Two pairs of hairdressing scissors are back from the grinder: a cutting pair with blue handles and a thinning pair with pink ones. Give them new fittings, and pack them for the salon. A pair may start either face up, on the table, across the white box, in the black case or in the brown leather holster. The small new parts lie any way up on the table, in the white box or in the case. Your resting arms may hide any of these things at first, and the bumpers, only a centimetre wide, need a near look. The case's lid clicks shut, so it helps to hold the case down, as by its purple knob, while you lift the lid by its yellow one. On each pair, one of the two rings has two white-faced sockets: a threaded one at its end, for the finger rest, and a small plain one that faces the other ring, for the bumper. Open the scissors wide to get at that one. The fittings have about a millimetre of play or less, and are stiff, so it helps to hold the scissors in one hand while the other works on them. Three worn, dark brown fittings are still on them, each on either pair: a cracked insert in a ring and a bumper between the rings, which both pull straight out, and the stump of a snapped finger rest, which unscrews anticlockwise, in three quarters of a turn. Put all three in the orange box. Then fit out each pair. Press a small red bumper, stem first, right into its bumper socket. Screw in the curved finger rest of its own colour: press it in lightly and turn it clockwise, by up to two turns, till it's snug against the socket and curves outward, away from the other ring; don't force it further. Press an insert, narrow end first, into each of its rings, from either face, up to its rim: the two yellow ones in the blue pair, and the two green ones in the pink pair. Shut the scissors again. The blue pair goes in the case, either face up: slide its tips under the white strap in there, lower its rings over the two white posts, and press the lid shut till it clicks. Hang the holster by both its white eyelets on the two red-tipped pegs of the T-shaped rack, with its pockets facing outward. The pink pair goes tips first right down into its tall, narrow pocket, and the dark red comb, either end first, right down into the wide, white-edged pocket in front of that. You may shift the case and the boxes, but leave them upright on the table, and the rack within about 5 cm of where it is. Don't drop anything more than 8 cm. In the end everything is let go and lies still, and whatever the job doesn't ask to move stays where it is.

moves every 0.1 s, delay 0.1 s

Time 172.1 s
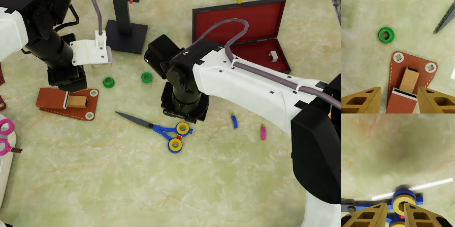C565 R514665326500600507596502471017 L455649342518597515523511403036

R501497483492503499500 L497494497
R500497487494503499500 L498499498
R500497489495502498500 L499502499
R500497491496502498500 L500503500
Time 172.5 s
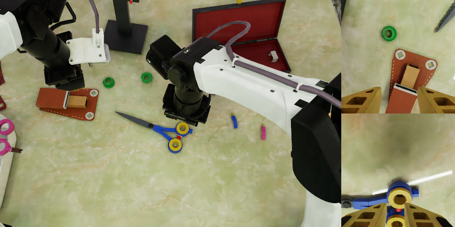C565 R514665323500600503595500470017 L454647342517597517523513404036

R500499495497501499500 L501502500
R502501497
R502503498
R501502500
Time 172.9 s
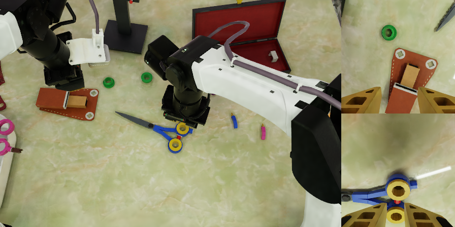C565 R514664321501600500595499469017 L454647342516597517523513404036

hold
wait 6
R500507501
R500513500
R500515499
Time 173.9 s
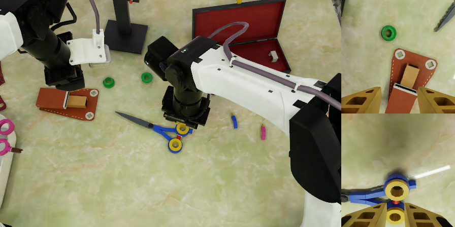C565 R514664321502600499595498469017 L454647341517597517523513404036

R500518500
R500518500
R499515501
R499514501
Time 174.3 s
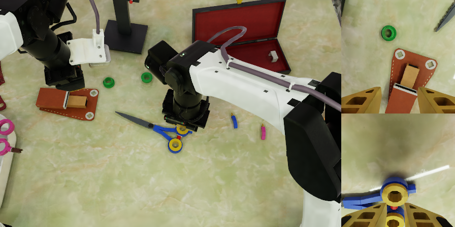C565 R515668320503600498595497469017 L454647341517597517523513404036

R498514502
R499513501
R499514501
R500514500
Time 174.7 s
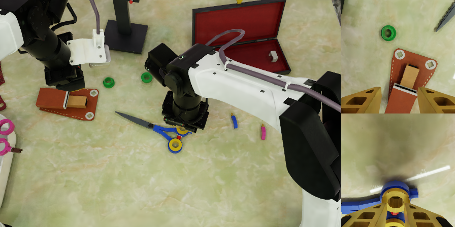C565 R515669321502600499595497469017 L454647341516597517523513404036

R500513500
R500511500
R499509501
R499509501
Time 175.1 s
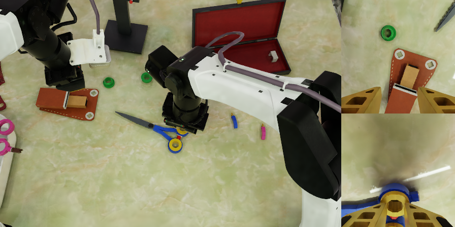C565 R515671320502600499595497469017 L454647341516597517523513404036

R499509501
R499508501
R500508500
R500508500
R500508500
R500508500
R500508500
R500508500
R500508500
R500508500
R500483500
R500459500
R506460506507496500500
R513464511513492500500
R527476515521487498507
R534482523529482497507
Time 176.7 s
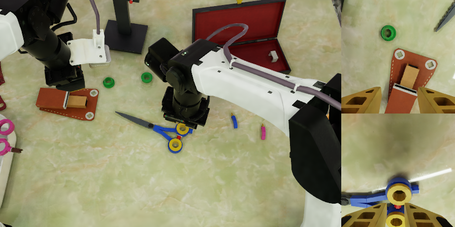C565 R515665321501600503596500472018 L454647341516597517523513404036

R533484535535480498507
R529482544539479499500
R522480548539479500500
R519479548539480500500
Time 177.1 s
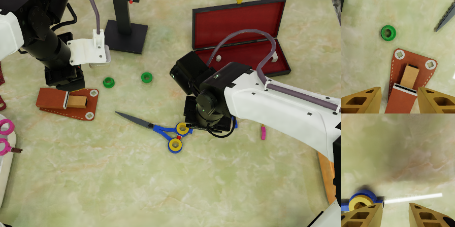C565 R527667323501597523599501489026 L454647341516597517523513404036

R515478546537481500505
R513477544535483500505
R510477542534484500500
R509477541533486501500
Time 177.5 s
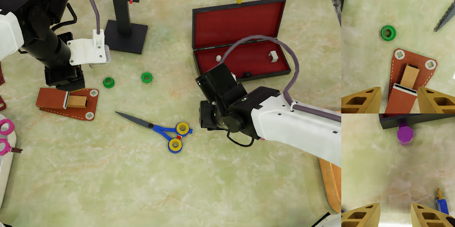C565 R535670330496590544600502507030 L454647342516597517523513404036

R506476537530488501500
R504474535527490502500
R497469531523492503500
R494469526519495503500
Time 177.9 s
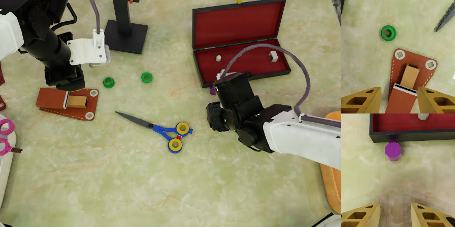C565 R540672335491581558598498518030 L454647342516597517523513404036

R492469521516496504500
R494472517513498503500
R495475514511498503500
R496476513511499503500
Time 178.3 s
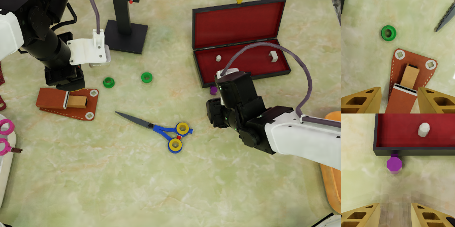C565 R539670337489578562598498520030 L454647342516597517523513404036

R497478511509499503500
R498486508506500502500
R500494504503500501500
hold
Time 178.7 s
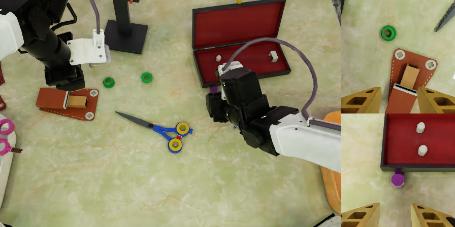C565 R537665340486572568598499521030 L454647342516597517523513404036

hold
hold
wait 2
R499509507
R498515513501501500500
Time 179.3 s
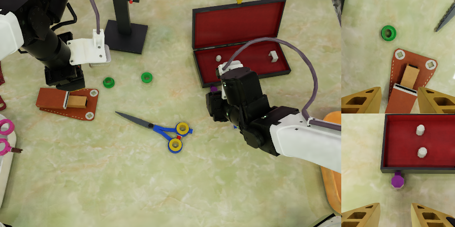C565 R538664341486571569598499521030 L454647342516597517523513404036

R497520517
R496520517
R495514517
R493508518503499501500
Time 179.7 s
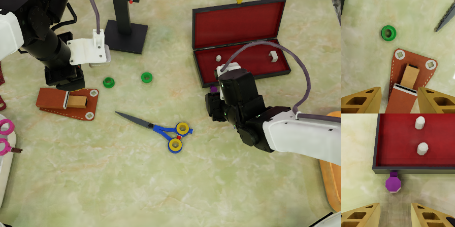C565 R538671343487572568598498520030 L454647342516597517523513404036

R492505518503499501500
R491503517503499502500
R492502515502499502500
R493503514
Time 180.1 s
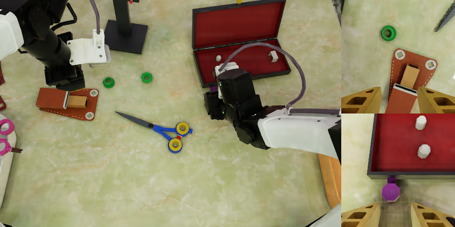C565 R538673346487571569598498520030 L454647342516597517523513404036

R493505513
R492506513
R492505511
R493502509
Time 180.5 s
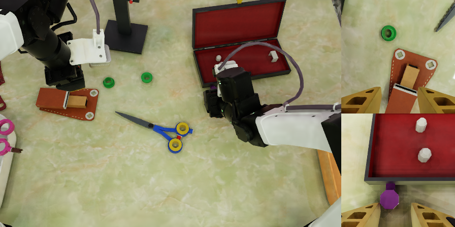C565 R538674348488571570598498520030 L454647342516597517523513404036

R493502507
R493502506
R493502506
R493502506
R494502505
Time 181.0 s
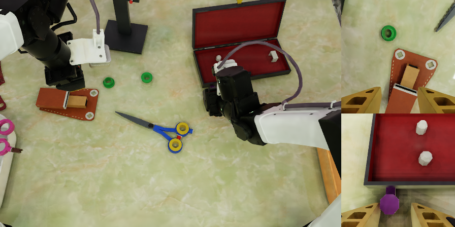C565 R537674349487570570598498520030 L454647342516597517523513404036

R496502502
R498502500
R499502499
hold
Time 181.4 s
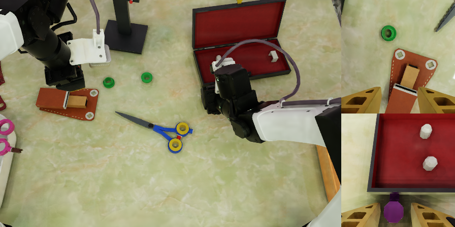C565 R536674350486570570598499520030 L454647342516597517523513404036

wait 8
R500501499500500499469
R500501499500500499469
R501501499500500499483
R502502499500501499483
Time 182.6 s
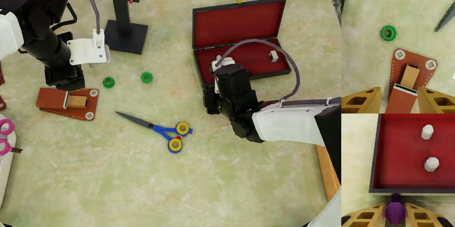C565 R536674350486570570598500521018 L454647342516597517523513404036

R502502499500501499483
R502501499
R502501499
R502501499
R502501499
R502501499
R502501499
R502501500
R502501499
R502501499
R502501499
R502501500
R502501500
R502501499
R502501493
R502501486
R502501479
R502501473
R502502477497498499490
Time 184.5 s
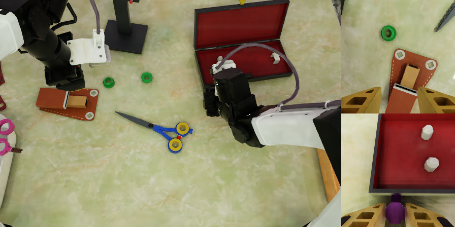C565 R536674348487568572598499518018 L454647342516597517523513404036

R501501478496498500490
R501501479496498500490
R500501477496498499490
R500501481497498499490
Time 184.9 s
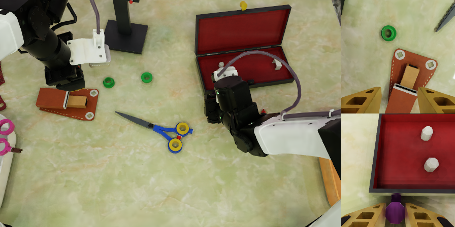C565 R537674343487568572598499518018 L454647342516597517523513404036

R500501482497498499490
R500501482497497499490
R500501481497497499490
R500501481496497499490
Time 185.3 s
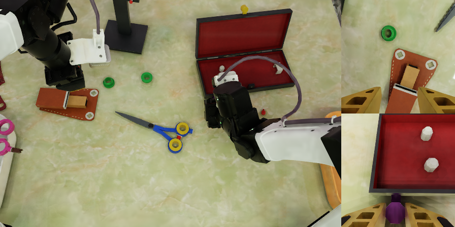C565 R537674341488568573598499518018 L454647342516597517523513404036

R500501482496497499490
R500501485496497499490
R500501487496497499490
R500501489497497499490
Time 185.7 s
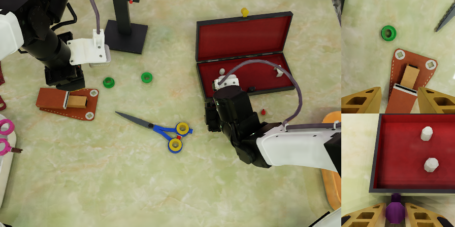C565 R537674339488568573598499518018 L454647342516597517523513404036

R500501489497497499490
R500501489497497499490
R500501489496497499490
R500501491497497499490
R499501494497498499490
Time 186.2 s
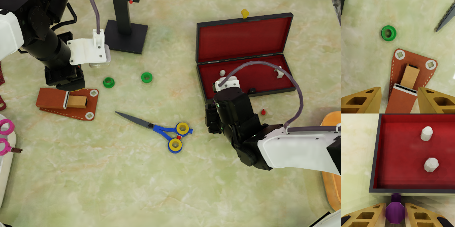C565 R537674338487568572598499518018 L454647342516597517523513404036

R499502495497498499490
R498502496498498500490
R498502497
R498502498
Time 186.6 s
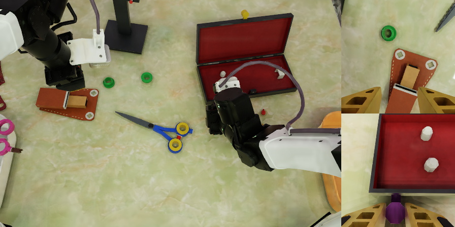C565 R537674337488569571598499518018 L454647342516597517523513404036

R498502498
R498502499
R498501499
R498501499
R499501499
R499501499
R499501499
R499501499
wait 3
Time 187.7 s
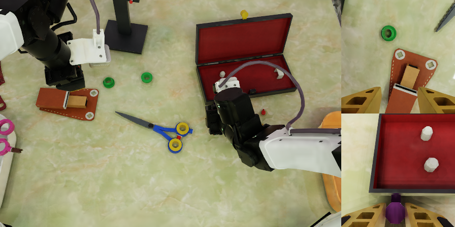C565 R537674337487569571598499519018 L454647342516597517523513404036

hold
R500501500499499499518
R500501500499499499518
R500500501500500500516
hold
R500500502500503502500
